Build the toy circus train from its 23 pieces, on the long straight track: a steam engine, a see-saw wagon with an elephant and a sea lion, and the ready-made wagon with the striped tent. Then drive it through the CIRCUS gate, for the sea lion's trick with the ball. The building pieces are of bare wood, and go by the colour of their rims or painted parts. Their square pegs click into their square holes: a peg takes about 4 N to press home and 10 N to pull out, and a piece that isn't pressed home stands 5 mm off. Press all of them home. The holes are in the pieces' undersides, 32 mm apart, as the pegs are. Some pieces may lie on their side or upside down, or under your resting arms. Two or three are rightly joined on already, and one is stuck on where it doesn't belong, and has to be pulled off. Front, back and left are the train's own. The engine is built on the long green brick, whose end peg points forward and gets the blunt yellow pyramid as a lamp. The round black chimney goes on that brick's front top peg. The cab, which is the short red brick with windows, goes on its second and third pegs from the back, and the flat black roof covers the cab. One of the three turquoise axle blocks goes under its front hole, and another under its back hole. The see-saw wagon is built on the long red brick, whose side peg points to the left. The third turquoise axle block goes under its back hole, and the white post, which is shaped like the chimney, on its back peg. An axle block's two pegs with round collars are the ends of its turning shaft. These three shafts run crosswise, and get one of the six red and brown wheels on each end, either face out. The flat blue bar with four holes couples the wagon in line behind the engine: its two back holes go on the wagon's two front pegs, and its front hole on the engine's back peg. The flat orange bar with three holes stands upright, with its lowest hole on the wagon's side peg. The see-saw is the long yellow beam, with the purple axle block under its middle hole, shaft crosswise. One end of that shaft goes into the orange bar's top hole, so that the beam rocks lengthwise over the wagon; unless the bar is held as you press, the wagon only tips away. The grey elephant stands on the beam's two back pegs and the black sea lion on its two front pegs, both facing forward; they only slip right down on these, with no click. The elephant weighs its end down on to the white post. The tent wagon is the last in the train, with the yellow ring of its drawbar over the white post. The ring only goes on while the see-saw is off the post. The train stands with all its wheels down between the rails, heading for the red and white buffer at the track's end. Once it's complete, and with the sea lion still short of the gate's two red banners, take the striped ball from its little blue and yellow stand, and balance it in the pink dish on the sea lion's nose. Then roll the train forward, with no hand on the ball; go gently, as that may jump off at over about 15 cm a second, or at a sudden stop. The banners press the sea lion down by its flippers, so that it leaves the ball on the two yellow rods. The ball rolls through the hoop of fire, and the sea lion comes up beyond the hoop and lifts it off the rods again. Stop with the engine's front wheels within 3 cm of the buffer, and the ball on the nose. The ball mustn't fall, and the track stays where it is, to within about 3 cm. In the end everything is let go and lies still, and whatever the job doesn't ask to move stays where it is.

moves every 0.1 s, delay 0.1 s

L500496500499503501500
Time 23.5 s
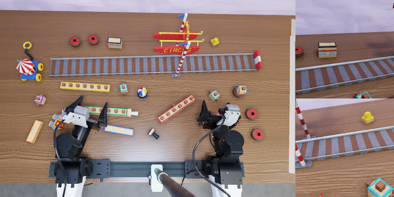C573 R565693301504524597599512493096 L453687302530508595595493471096

L500492500498505503500
L502484500498510505483
L505472498500515507483
L508477497501521510473
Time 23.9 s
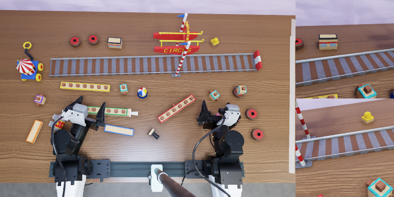C573 R565693301504524597599512493096 L451688303532515594595492469084

L512489496500525511482
L515505495499529512473
L516511494499531512482
L514510493501531513490
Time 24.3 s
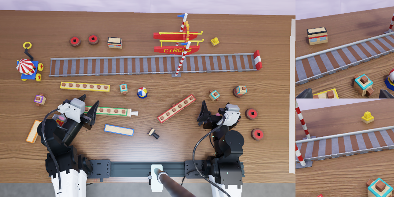C573 R565693301504524597599512493096 L450688303546526585589496454050

L513508493503531513500
L512508493503530513500
L510510493503529512500
L509512492502528511500
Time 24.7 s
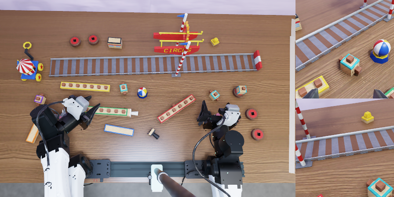C573 R565693301504524597599512493096 L452695303562537569574501433045

L508514491501528511500
L507514490500528510500
L507514490500527510500
L506516488498526509500
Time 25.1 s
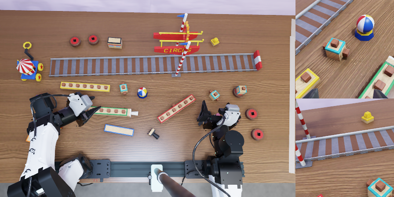C573 R565693301504524597599512493096 L452701303573547550554505416045

L505518487497526510500
L503519487495526510500
L502519487494525510500
L498518487493525510500
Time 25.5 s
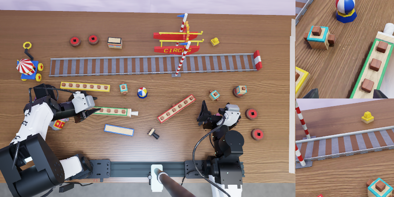C573 R565693301504524597599512493096 L452708303577557530532508405045

L495517487492524510500
L499515486492522508500
L506512484492519507500
L510507483492515504500
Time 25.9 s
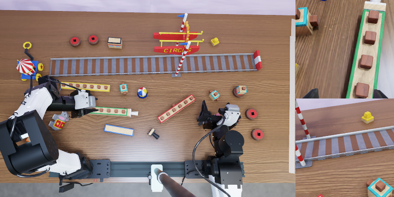C573 R565693301504524597599512493096 L449715304574567512510507401045

L510505485492511502500
L509503488493508501500
L509503489493507501500
L508500490493505500500
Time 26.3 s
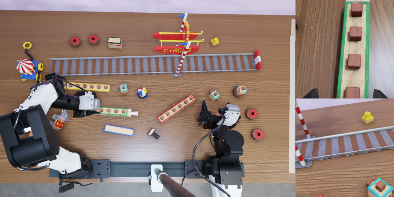C573 R565693301504524597599512493096 L452718302571571502498505400045

L508501492494504499500
L508501492494502499500
L509502492494502498500
L507500492494501498500
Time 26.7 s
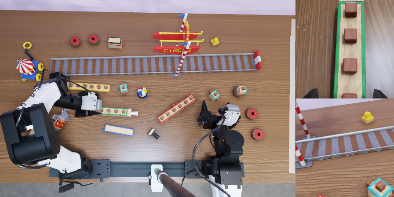C573 R565693301504524597599512493096 L453719301569572498493504400045

L505500492494500498500
L505499491494500498500
L505498491494500498500
L505498491493500498500
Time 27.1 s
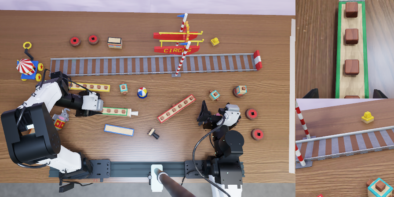C573 R565693301504524597599512493096 L453719302569573498492505400045

L505498491493500497500
L504498491494499497500
L503498493495499498500
L503497496497499498500
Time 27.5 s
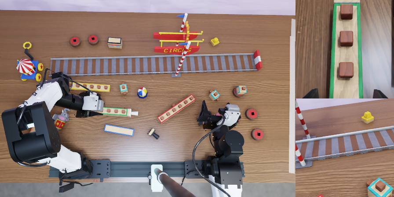C573 R565693301504524597599512493096 L454720300569572495492501400045

L502497497
L502498499
L501498500
L501499501
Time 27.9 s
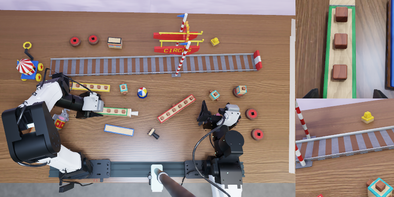C573 R565693301504524597599512493096 L454719299570571494493498400045

L501499502
hold
hold
hold
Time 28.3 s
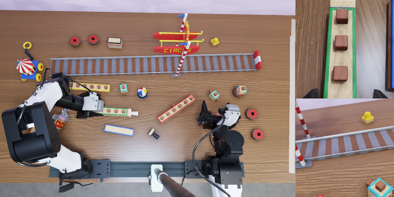C573 R565693301504524597599512493096 L455719299570571494493498400045

hold
L506506501
L513511502
L519518501
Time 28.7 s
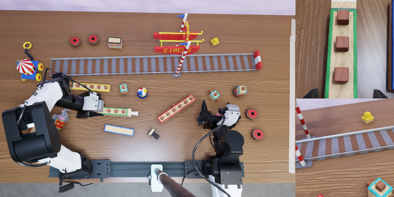C573 R565693301504524597599512493096 L456719299571571494493499400045

L520521502
L517520504
L513517506503498500500
L510515506503498501500
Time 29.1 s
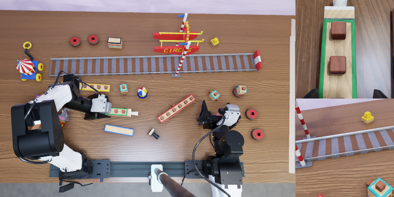C573 R565693301504524597599512493096 L462724298571570492491498400045

L509514504
L508512505
L506509504
L505509504
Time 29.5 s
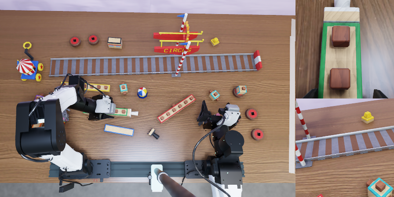C573 R565693301504524597599512493096 L465727299570571493492499400045

L506509503
L507510502
L505508501
L503505502
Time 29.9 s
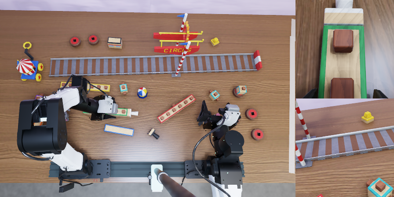C573 R565693301504524597599512493096 L467729299570571494492499400045

L501504503
L501503502
L501503501
L501503500
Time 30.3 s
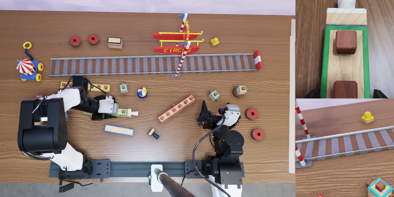C573 R565693301504524597599512493096 L467730299570571495493499400045

L500503500
hold
hold
hold
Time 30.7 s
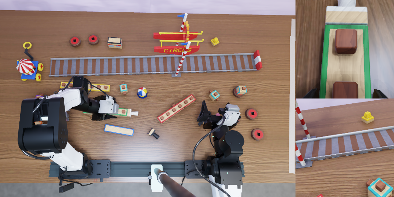C573 R565693301504524597599512493096 L467731299570571495493500400045

L500500500500500500460
L500500500500500500460
L500500500500500500470
L500500500500500500469
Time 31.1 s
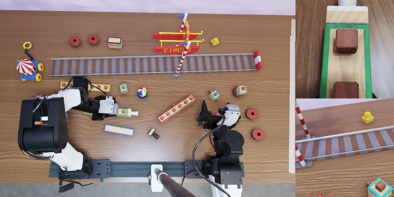C573 R565693301504524597599512493096 L467731299570571495493500400031

L500500500500500500469
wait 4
R497500500497498500500 L500491500
R494500500494496501500 L500481500
R489499501490494502488 L500472499495498499490
R486494501489492502488 L500464501492496498490
R483492501487490504481 L503461501488492496490
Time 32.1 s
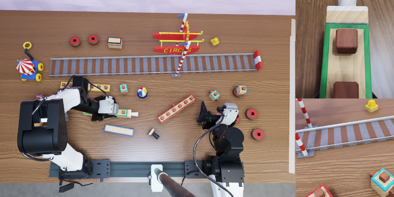C573 R564695301501533594599512495088 L467728299570571493494496400031

R480493500484488505487 L506461497483490495490
R478495500482488506480 L511463489479488494490
R478497499480488507486 L514465488477487494490
R478499497479488508492 L516466486477487494490
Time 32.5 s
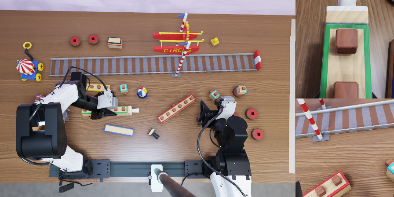C573 R559694302490549586599517502063 L469720298573567488502481402031

R478499496479489509500 L518467487477487493490
R479499495479489509500 L518469489477486493490
R479499495479490510500 L518470489478486493490
R479499494478491511500 L519471489478486494490
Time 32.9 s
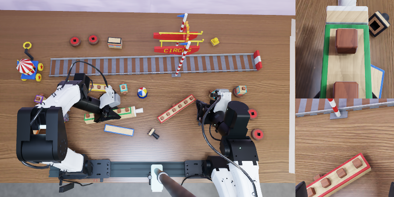C573 R553693303477566572596526508059 L474714293578560483512459410031

R479499493478491512500 L519471487477486494490
R480499492478492513500 L519473485476486493490
R480499491477493513500 L519474484475485493490
R481498490477494514500 L519474485476486493490
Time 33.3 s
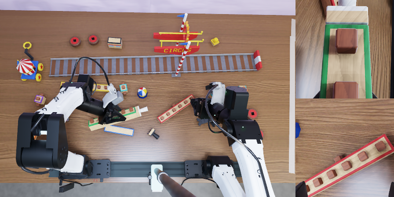C573 R548695303464578552593537508059 L479709290583552480520440423031

R481496491477494514500 L520473486477486493490
R481496490477495515500 L519473490480487493490
R481497489476496515500 L518475492482487494490
R481496488476497516500 L516477494485489494490
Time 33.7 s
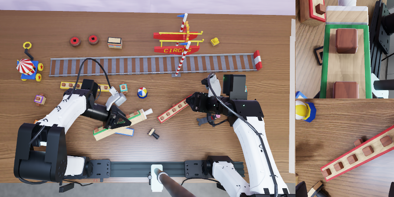C573 R543695303453582531587549503059 L485704284587544479525422442031

R481495488476497516500 L515479496488490495490
R481494488475498516500 L512482498491492495490
R481493488475499517500 L510484500494494495490
R481493487475500517500 L507487503497496496490
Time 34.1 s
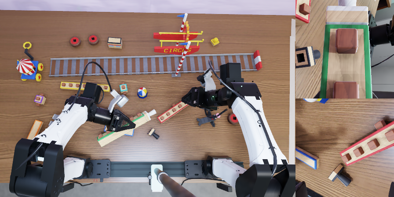C573 R538695303441580511580559493059 L488700281590539481528415456031

R481492487475500517500 L505489504499497497490
R480491487474501517500 L503490504502499497490
R480490488473501517500 L502490503503499497490
R479489488473502517500 L502490502504500497490
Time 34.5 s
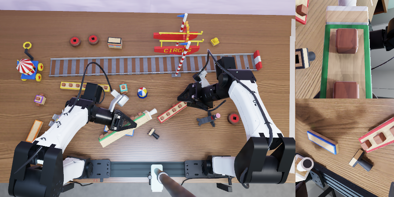C573 R533695302431572494572567480059 L489699281591538482529413461031

R479488488472502517500 L502491502504500497490
R478487487472503516500 L501492502504500497490
R477487487472503516500 L501495502
R477487487471504515500 L501497501
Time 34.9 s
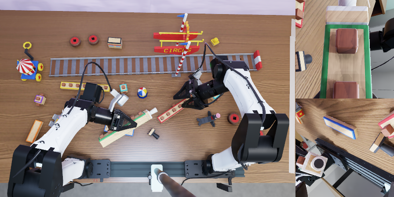C573 R529696302422560481562569463059 L490698281592536483527413459031

R477486488470504515500
R477487488470505514500
R478487488469505513500
R479487487471505512500
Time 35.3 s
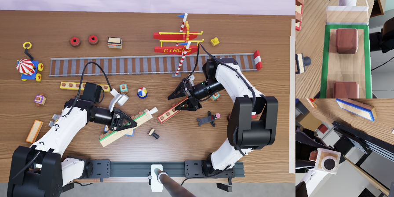C573 R523696300415544470553565446059 L490697281592536484526413458031

R482487488473505510500
R486487491479505508500
R488487491481504506500
R489489491481504505500
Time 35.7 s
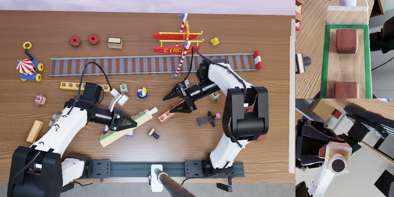C573 R518696298412532466547559435059 L490697281592536484526413458031

R491491490482503504500
R491493490483501503500
R491493490485500502500
R492493490487500502500
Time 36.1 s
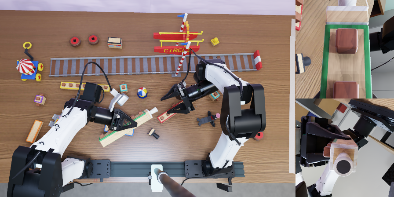C573 R516696297411527464545556430059 L490697281592536483526413458031

R494492492489500501500
R497491494490501501500
R498492494490501501500
R498492494490502501500
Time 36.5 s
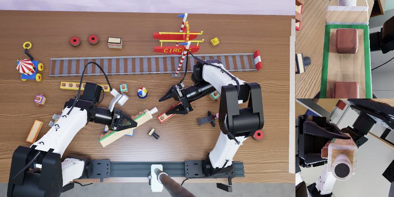C573 R514696297411526463545555430059 L490697281592536483526413458031

R498492494490501501500
R498493495491501501500
R499494495492501500500
R500495496495500500500
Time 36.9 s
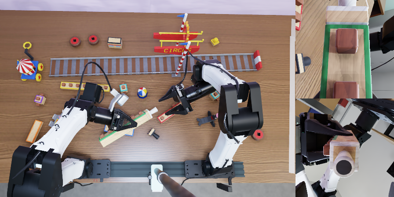C573 R514695296410524463544552427059 L490697281592536483526413458031

R500495496496500500500
R500496496496500499500
R500496497496500499500
R501497497496500499500
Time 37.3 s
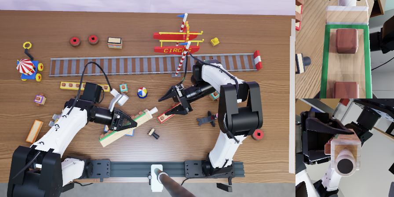C573 R514695296410523463544551426059 L490697281592536483526413458031

R501497497497500499500
R501497497497500499500
R501497497497500499500
R501497497497500499500
R501497497497500499500
R501497497
R501497497
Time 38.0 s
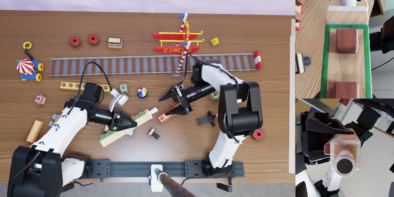C573 R514695296410523463544550426059 L490697281592536483526413458031

R495498495
R488499492
R481501490499499500500
R478502494
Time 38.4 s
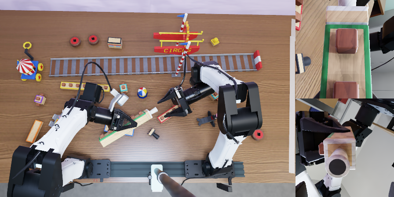C573 R512694293411522460546545423059 L490697281592536483526413458031

R480506501507501502500
R483509508512502503500
R485511512515502504500
R486511514516502505500
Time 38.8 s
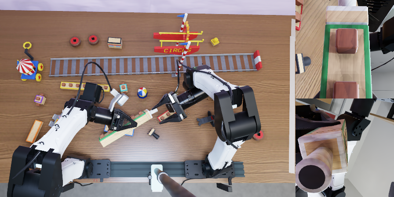C573 R507693287412520456548535420059 L490697281592536483526413458031

R486511514517502505500
R488510515517502505500
R488509515518501506500
R486509514518500506500
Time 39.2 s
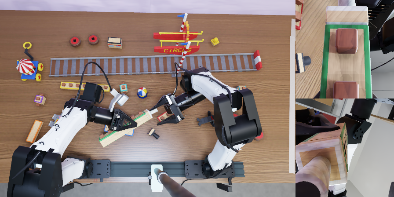C573 R506694286412521457548533419058 L490697281592536483526413459031

R485510513518500507500
R486508513518500507500
R486506514518499507500 L501498501
R487505514518499508500 L501498501
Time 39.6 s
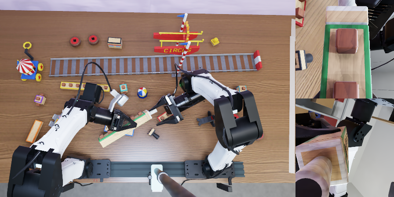C573 R505695286412522458547533418058 L489698281591537483528413460031

R487505514518499508500 L501497501
R487505514518499508500 L502497501
R488505513518499508500 L502497501
R489505513518499508500 L502497501
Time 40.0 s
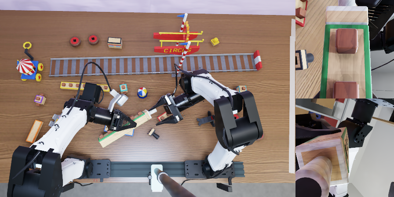C573 R505696287412523458547532418058 L489698281591538484529413460031

R489505512518499508500 L503497501502501498490
R489505512518499508500 L503497501502501498490
R489504512517499508500 L503497501502501497490
R489504512517498508500 L503496501502501497490
